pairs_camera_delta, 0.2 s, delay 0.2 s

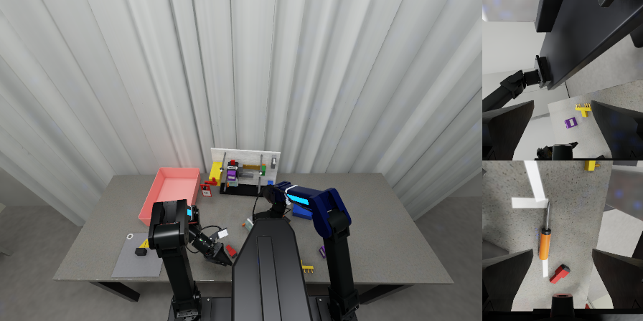R 130 334 897, -19 90 39, -4 39 -92, 73. L -55 380 739, 78 62 -5, -31 46 83, 72. Camera 996, -1 -70 -72

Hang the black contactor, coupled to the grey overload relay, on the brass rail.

R: position x=+11 y=-5 z=+2 rotation rx=+0.9 ry=+11.0 rz=+0.2 grip=+1 | L: rotation rx=-0.1 ry=+0.0 rz=+0.0 grip=+1
